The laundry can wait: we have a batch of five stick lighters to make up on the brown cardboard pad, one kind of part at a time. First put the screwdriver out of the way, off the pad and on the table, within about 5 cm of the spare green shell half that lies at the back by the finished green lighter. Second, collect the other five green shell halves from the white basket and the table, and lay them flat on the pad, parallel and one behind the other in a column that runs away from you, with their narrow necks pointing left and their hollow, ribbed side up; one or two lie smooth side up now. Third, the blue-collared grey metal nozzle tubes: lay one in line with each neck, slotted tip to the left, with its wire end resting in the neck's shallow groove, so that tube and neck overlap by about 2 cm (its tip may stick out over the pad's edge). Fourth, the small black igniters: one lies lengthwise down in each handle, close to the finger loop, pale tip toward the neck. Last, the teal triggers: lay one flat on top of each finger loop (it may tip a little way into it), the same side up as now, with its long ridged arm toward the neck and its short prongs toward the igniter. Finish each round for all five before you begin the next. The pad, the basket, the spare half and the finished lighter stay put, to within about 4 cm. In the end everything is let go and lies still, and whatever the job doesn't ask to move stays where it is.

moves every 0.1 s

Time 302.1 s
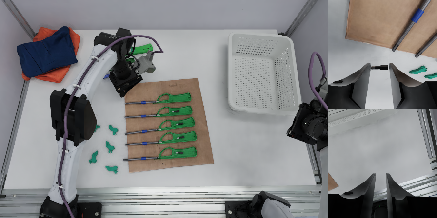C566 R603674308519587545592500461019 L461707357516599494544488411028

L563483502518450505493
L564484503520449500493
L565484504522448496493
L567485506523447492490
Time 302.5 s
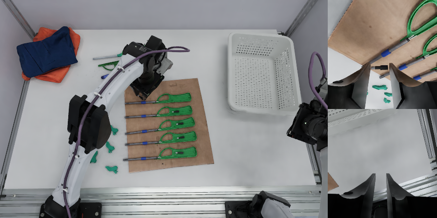C566 R603674308519587545592500461019 L484707353504599512579504439028

L568485506524447488490
L567485508525449485490
L565486510525451482504
L556491513522457482500
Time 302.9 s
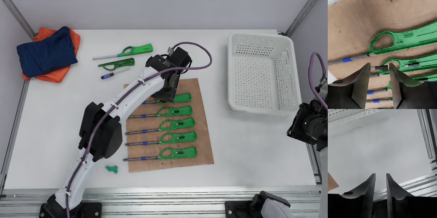C566 R603674308519587545592500461019 L503708350500595530597507477028

L548494518520463482490
L534499522516473486490
L522506524513481489490
L513507522509488493504
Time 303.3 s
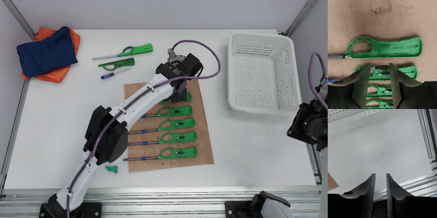C566 R603674308519587545592500461019 L512709352500592540600500500028

L509502519508492494500
L507497516507495495490
L507493515507496495490
L506493515507496496490
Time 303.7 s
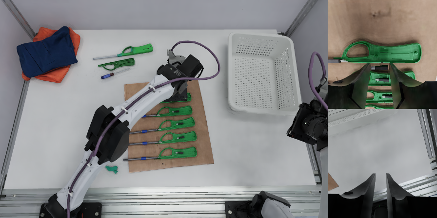C566 R603674308519587545592500461019 L513711353500591541600499503028

L505493514507496496504
L505494512506497497500
L503495510505498497490
L501496505503499498490
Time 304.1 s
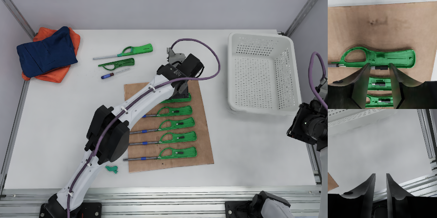C566 R603674308519587545592500461019 L514710355501589545600496505028

L500497503
L499494501500500500504
L500491502
L500491501501500499490
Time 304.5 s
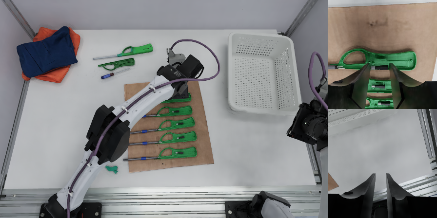C566 R603674308519587545592500461019 L515711356501589546600496505028

L500492500
L500495499
L499495499500500500504
L499495499
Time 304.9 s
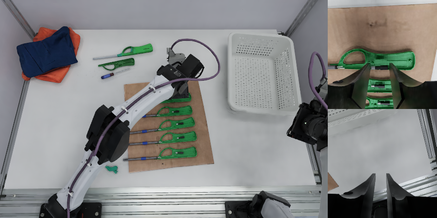C566 R603674308519587545592500461019 L515711356501589546600496505028

L499495499500500500490
L500495500
L501495500
L501495501501500499504
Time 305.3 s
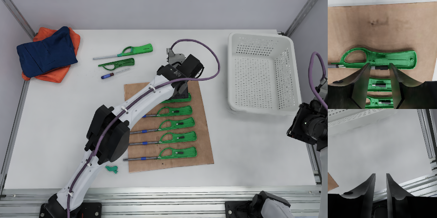C566 R603674308519587545592500461019 L514711355500589545600497506028

L501495501
L501496501501500499490
L501496501
L501497501
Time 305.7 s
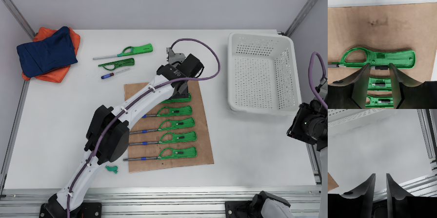C566 R603674308519587545592500461019 L514710355501589546600496505028

L501499501500500500504
hold
L500500501500500500490
L500503500
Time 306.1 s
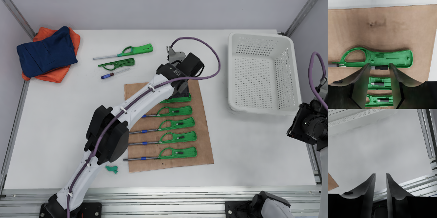C566 R603674308519587545592500461019 L515709356502589546600495505028

L499504499
L499504499499500501504
L499509501499501500500
L499513503499502499490
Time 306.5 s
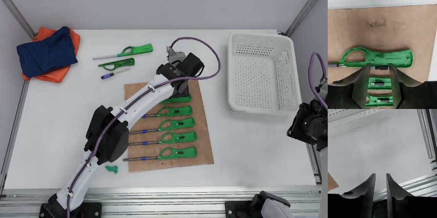C566 R603674308519587545592500461019 L515709356502588547600495505028

L499515502
L500518501
L500515500498502499504
L502511500
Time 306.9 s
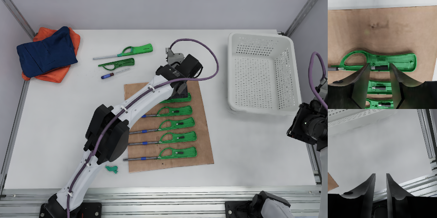C566 R603674308519587545592500461019 L514712357501589547600495506028

L503510500499502498490
L502510499499502499490
L501510498498502499490
L501509498498502499504
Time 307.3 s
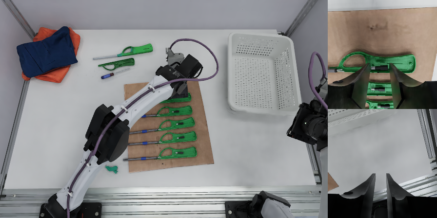C566 R603674308519587545592500461019 L514712357502588547600495506028

L501508498498502499514
L501509498498502499506
L501508498498502500500
L501505498
